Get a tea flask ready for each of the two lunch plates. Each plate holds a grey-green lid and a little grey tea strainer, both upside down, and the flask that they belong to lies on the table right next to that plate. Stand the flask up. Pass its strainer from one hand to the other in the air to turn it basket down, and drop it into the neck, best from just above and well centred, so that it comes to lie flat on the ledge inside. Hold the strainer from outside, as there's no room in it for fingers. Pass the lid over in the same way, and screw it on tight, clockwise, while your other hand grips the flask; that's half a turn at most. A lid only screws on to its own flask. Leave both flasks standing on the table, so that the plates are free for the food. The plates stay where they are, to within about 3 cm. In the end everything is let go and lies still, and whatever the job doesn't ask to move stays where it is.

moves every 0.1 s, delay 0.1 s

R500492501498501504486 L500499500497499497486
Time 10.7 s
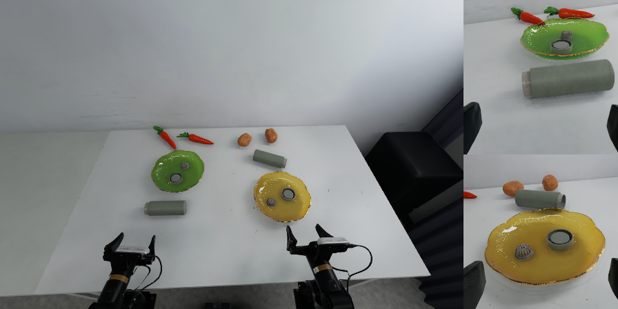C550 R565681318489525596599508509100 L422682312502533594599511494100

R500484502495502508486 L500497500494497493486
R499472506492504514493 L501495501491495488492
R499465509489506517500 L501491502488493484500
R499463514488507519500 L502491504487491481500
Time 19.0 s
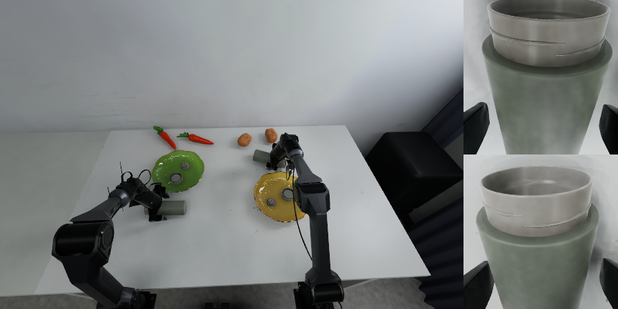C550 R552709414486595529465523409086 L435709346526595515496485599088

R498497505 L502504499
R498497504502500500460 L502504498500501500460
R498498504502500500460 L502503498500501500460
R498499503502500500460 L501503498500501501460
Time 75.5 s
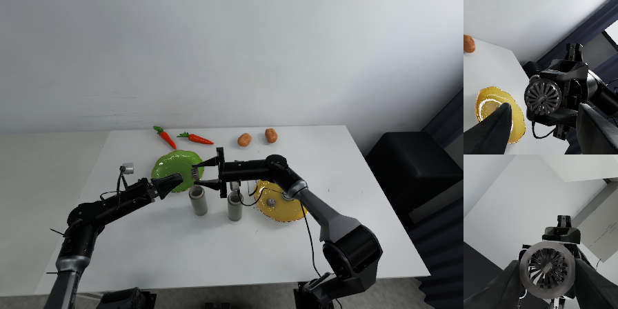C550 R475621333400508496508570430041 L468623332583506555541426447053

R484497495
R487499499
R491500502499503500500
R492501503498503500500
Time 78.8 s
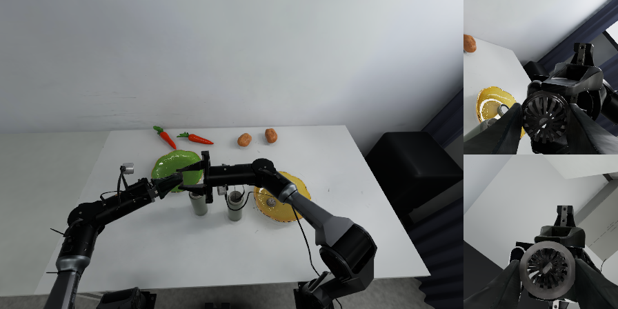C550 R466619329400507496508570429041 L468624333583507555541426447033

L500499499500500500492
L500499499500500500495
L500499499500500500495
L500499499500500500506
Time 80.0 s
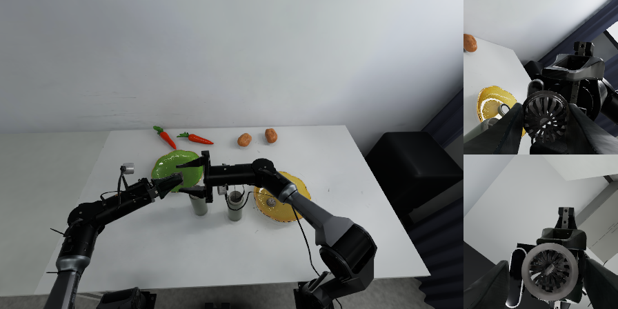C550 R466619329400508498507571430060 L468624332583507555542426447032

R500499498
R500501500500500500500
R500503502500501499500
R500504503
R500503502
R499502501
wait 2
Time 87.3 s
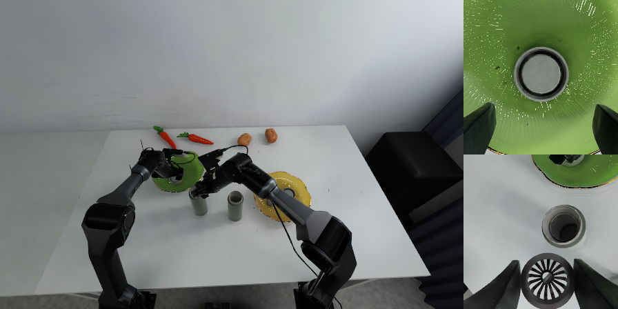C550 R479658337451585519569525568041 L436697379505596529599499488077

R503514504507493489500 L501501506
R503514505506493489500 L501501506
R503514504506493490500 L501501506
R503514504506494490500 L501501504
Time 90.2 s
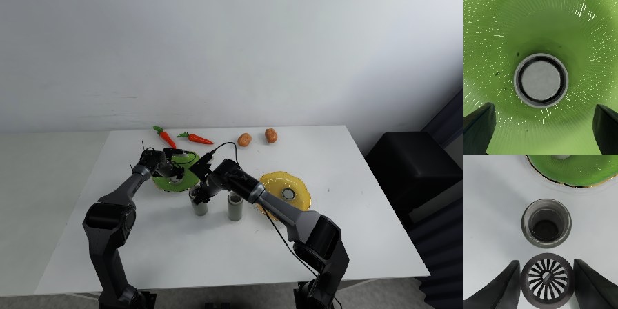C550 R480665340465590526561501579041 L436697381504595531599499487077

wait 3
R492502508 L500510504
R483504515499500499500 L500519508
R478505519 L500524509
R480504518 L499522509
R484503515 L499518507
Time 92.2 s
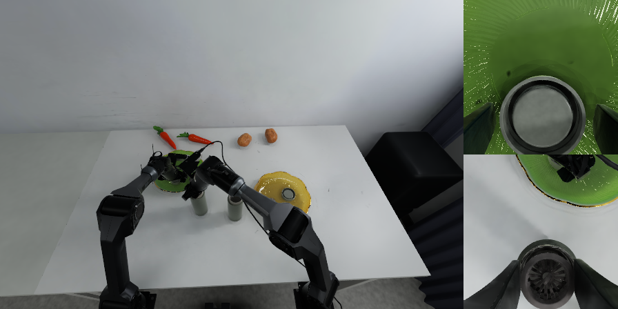C550 R470673348467591525561501579041 L436713387504595530599500487077

R498497502
R498497502
R498497502
R498497502
R498497502
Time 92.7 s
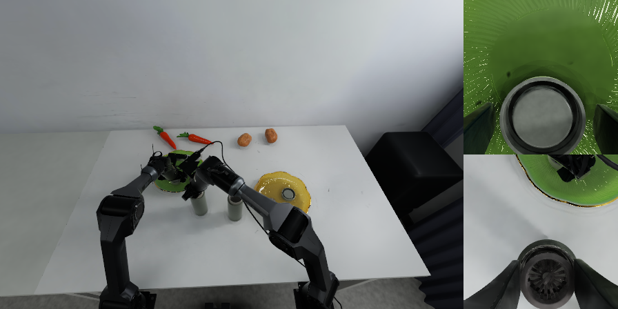C550 R470673348467591525561501579041 L436713387504595531599500487077

R498497502
R499497502
R499497501
R500498501
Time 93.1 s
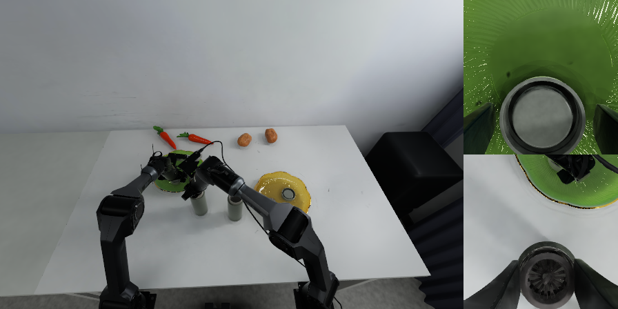C550 R470673348466591525561501579041 L436713387504595531599500487077

hold
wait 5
R500499500501500501514 L500500500500500500460
R500499500501500501513 L500500500500500500460
R500499499500500500506 L500500500500500500460
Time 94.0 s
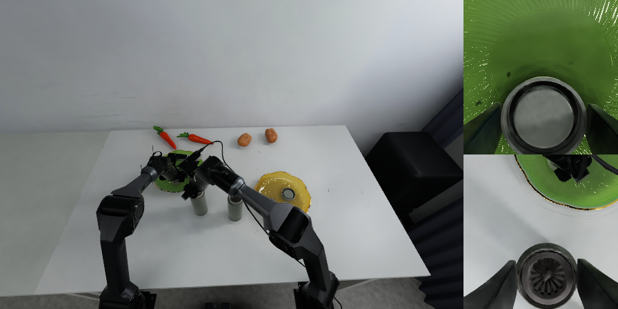C550 R470673348466590526561501579050 L436713387504595531599500487062

R501497499 L500500500500500500460
R501497499 L500500500500500500460
R501497499 L500500500500500500460
R501497499
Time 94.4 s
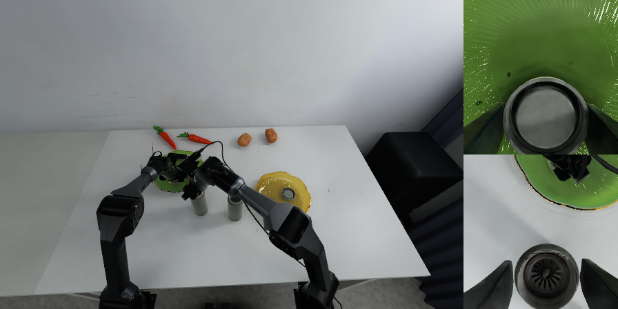C550 R470673348465590526561501579054 L436713387504595531599500487060

R501497499
R501498499
hold
hold
hold
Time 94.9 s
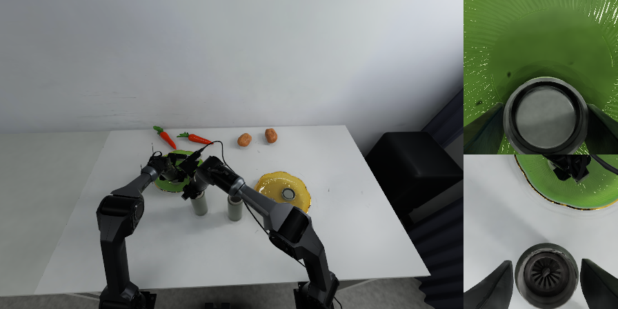C550 R470673348466590526561501579054 L436713387504595531599500487060

R501489494500498501500 L501487499
R501479489501497502500 L501475498500499499490
R508468480499491507500 L508459488500496493490
R515462471497485512500 L514446480501494487490
R521461467496482515500 L520443472501492482490
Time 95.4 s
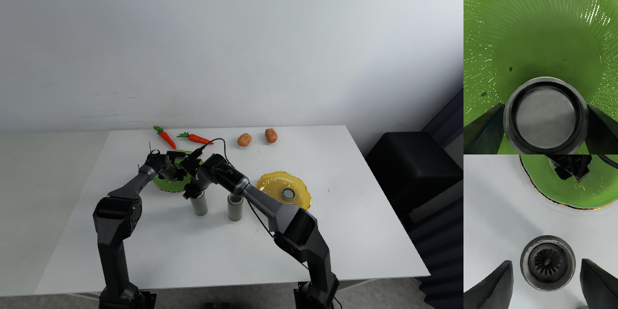C550 R472666345461589524558503581054 L437705385507595531599496489060

R522462469497481517500 L523447465500491479490
R521461471500482519500 L524452462499492478490
R521460472502483521500 L524452462499492477490
R521459473505485522528 L525451462499493477490
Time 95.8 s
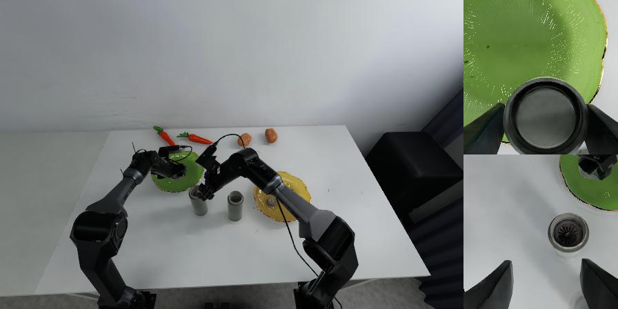C550 R482652336442581511540516590054 L445687376524590536597475498060

R520459474507487523528 L525451462500493477490
R519459475510490523514 L526451461500494476490
R519460476511491523500 L526452461500495476490
R519461477513494522500 L526452461500497476490
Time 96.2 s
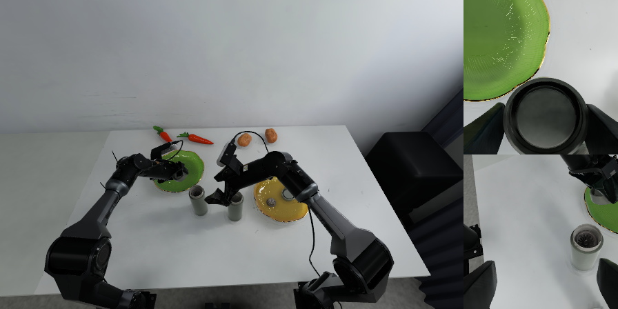C550 R491637327421561507521516596081 L455669363545578543585448505060

R519463479514495522500 L527452460500498476490
R515469481513497520500 L525457463500500478490
R512474485512498517500 L523463466500501480490
R510478487511499515500 L520468469499501482490
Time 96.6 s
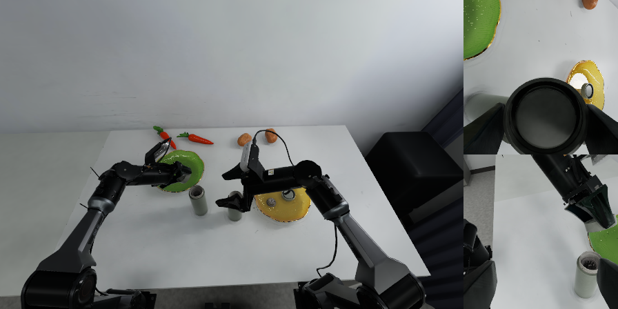C550 R497626321410543510514508599081 L462655354560565547572430506060

R509480488511500514500 L520469469499502483490
R508481488511500514500 L520469469499504483490
R508482488511501514500 L520470469499504484490
R507484488511501514500 L521470468499505484490
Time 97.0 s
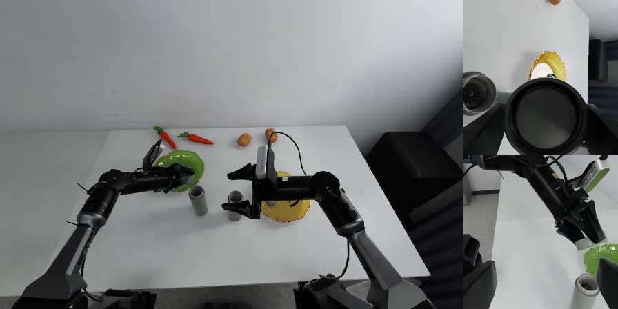C550 R500619316404525513513496599081 L470644344572551547555417504060

R506485488511501515500 L521469467499506484490
R505487489510501514500 L521471468499507484490
R504489491509501512500 L522471466499509484490
R503492492507500510500 L523471465498510484490
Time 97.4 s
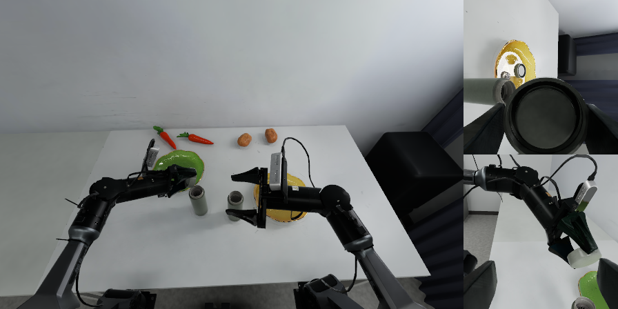C550 R502615312402511515513488598081 L474635338580538546543410502060

R502494494505500509500 L522473467498510485490
R501498498503501506500 L522473466498511485490
R500500500501501504500 L522472464498512484490
L520475467498511486490
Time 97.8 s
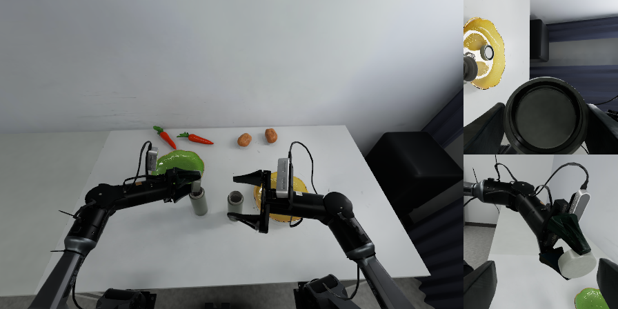C550 R502612309401502515514483597081 L481627329588524540527404499060

R500501502 L518477470497511488490
R500501502 L516480473497511489490
R500502501 L514483475497510490490
R500502501 L512485477498510492490
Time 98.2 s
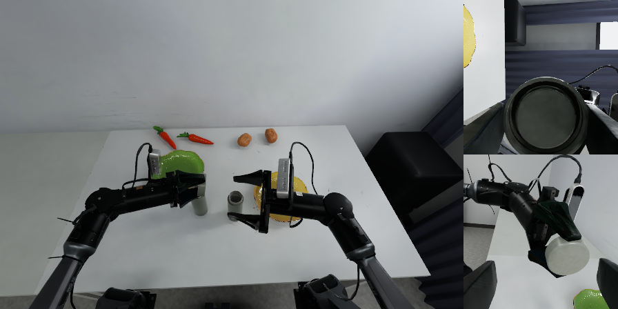C550 R502612310401501515515482597081 L488619322594512531513401499060

R499502502 L510487480499508493490
R499502502 L509489482499508495490
R499502502 L508491484499507495490
R500502502 L507491485499507496490
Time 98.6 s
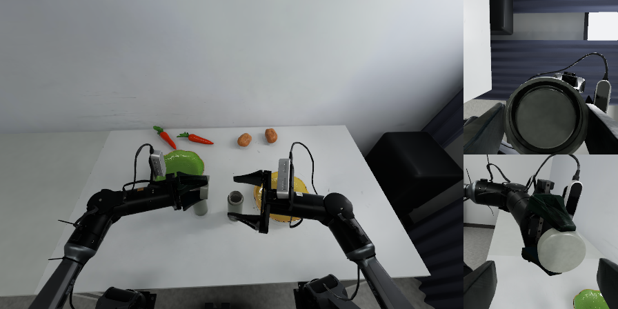C550 R502612309401501515515482597081 L490616319596507527507400500060

R500502502 L507491485499507496490
R499501501 L506491485499507496490
R499501501 L506492486499507496490
R500501502 L505494488499506497490
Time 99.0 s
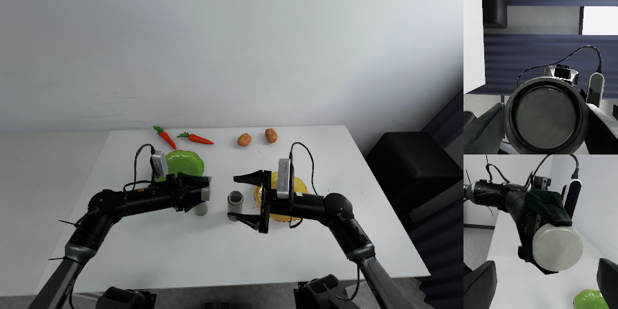C550 R502612310401501516515483597081 L491614317597504524504400500060

R500501502 L504495490500505498490
L503497491500504499490
L503497492500504499490
L503497492500504499490
L503497492500504499490
L503497492500504499490
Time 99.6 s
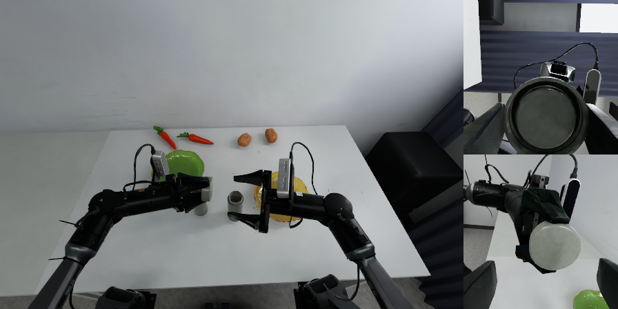C550 R502612310401500516515483597081 L492613316597502523502400501060

R499502501 L503497492500504499490
L502498493500503499490
L502498496
L501499498
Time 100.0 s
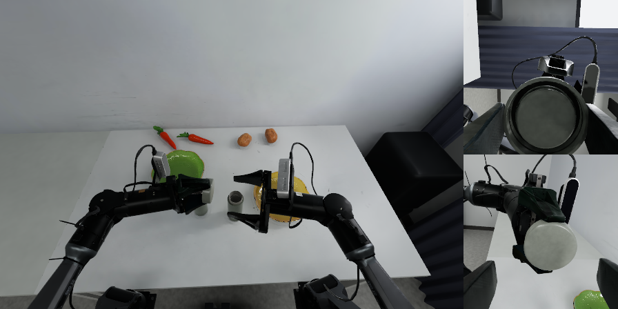C550 R502612310401500516516483597081 L492613314598502520502400501060

hold
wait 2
R491501503
R482501505
R477501507500499500500
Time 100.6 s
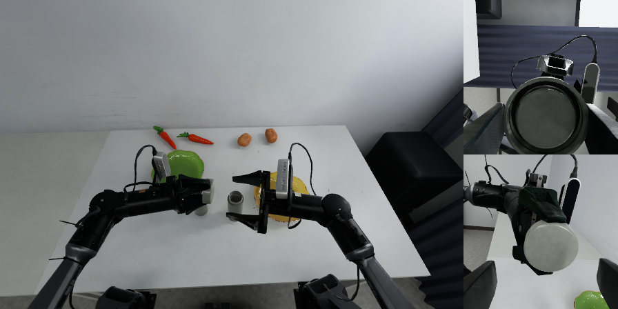C550 R500613309401500515515483597081 L493613314598502520501400501060

R479499509
R482497508
R487495506
R489494504
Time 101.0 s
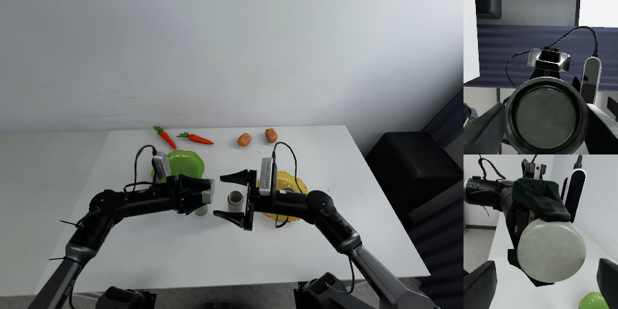C550 R493615312401501515514485598081 L493613314598502520501400501060

R491494503
R491495502
R491495502
R491494503
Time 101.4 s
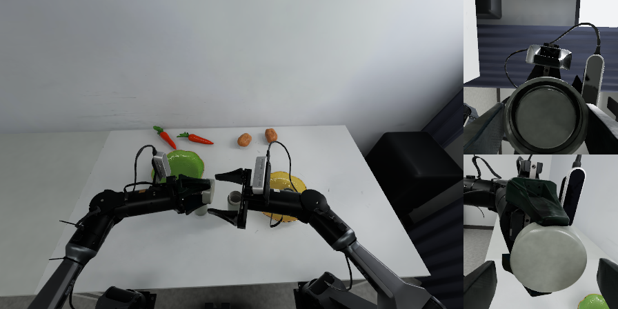C550 R490615313401501515515485598081 L493613314598502520501400501060

R492494503
R495494502
R498494501
R499494500
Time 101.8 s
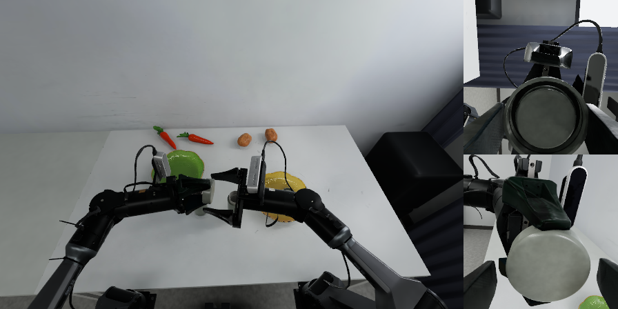C550 R488615314401501516515485598081 L493613314598502520501400501060

R500494500
R500493500
R500493500
R500494500
R500494500
R499494499
R499494499
R500494500
R500494500
R500494499
R499494499
R500494499
R500494500
R500494500
R500494500
R500494499
R499494499
R499494499
R500494499
R500494500
R500494500
R500494500
R500494499
R499494499
R499494499
R500494500
R500494500
R500494500
R499494499
R499494499
R500494500
R500494500
R500494500
R499494499
R500494499
R500494499
R500495500501499500460
R499495499501499500460
R499495499501499500460
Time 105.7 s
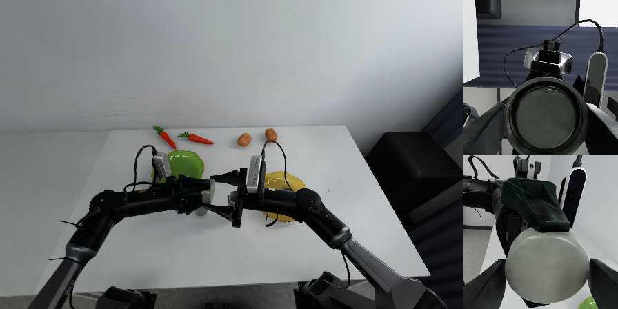C550 R488615314401501516515485598061 L493613314598501520501400501060

R500495499501499500460
R500495499501499500460
R500495499501499500460
R500495499
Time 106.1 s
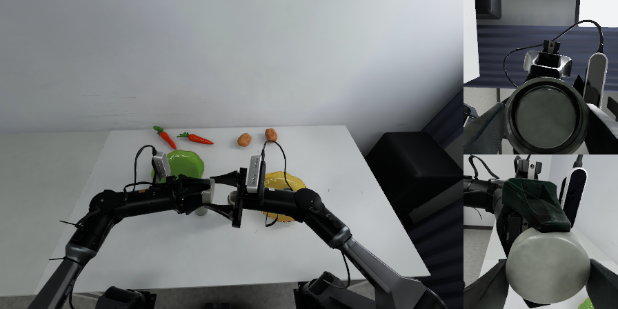C550 R488615314401501516515484598061 L493613314598501520501400500060

R500495499
R500495499
R500496499
R500497499
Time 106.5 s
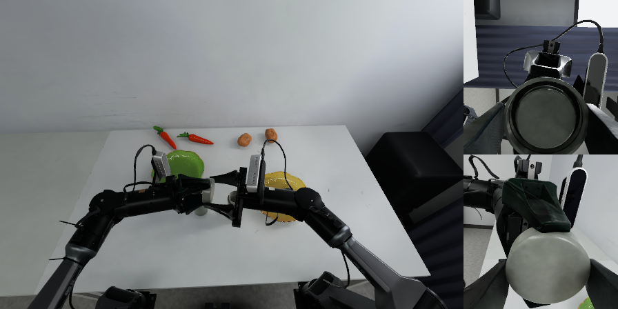C550 R488615314401502515515484598061 L492612314598501520501400500060

R500497499
R500497499
R500497499
R500497499
R500497499
R500497499
R500497499
R500497499
R500497499
R500498499
R500498499
R500498499
R500498499
R500498499
R500498499 L500500500500500501521
R500498499 L500500500500500501521
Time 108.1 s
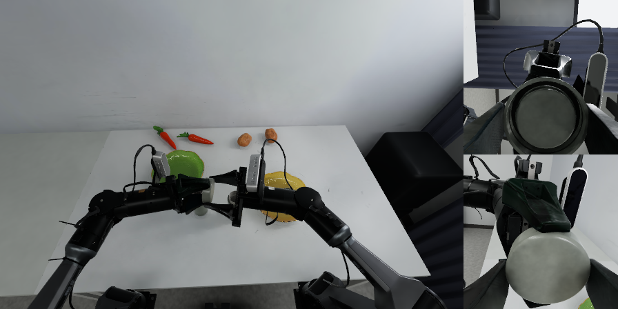C550 R488614314401502515514484598061 L492612314598501520501400500061

L500501500500500500517
R500503499 L499498503
R500504500 L499498504
R500504500 L499498504
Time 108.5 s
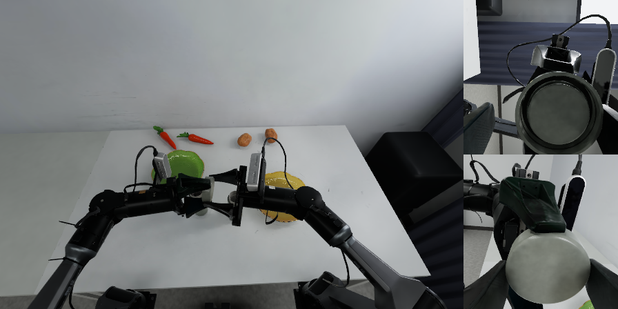C550 R488613314401501515515483598061 L493613312598502518502400501078

R500503500 L499498504
R506504499504502497490 L495498504503495501509
R511504499507503495490 L490498504506491503509
R518505498513504491490 L484498505510486505505
R522508500517505488490 L479499506513481507500
R517515507517504484490 L477506512513478509500
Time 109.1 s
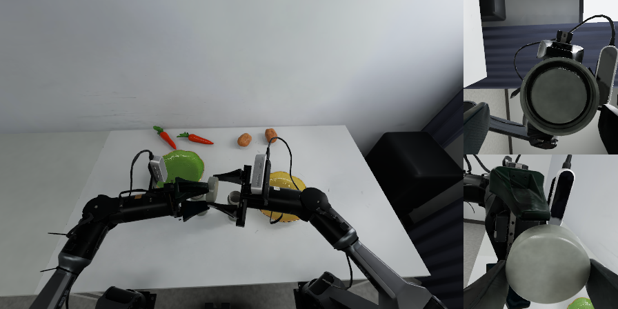C550 R492613314402504518516471594061 L490613310597506524508401492086

R511519514516503481490 L478512516513478511500
R506523522515501479490 L481522520512479514500
R502526527514500478490 L484529523511481516500
R501530529512499477490 L486534524512482517500
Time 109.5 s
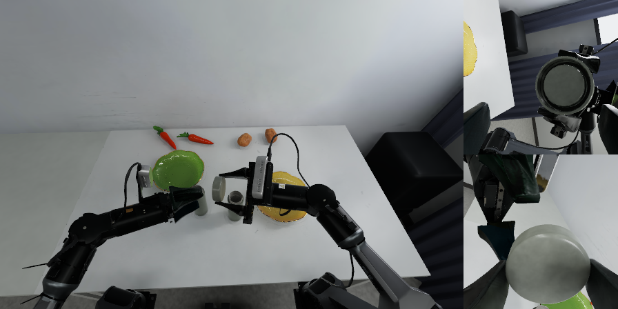C550 R495617318404517521511453588061 L485618312590515541524405482086

R501530528511499477490 L486535525513484517500
R501531527511498477490 L485534525516485516500
R502531526511497477490 L485533524517486516500
R501532524511496477490 L485531523519488516500
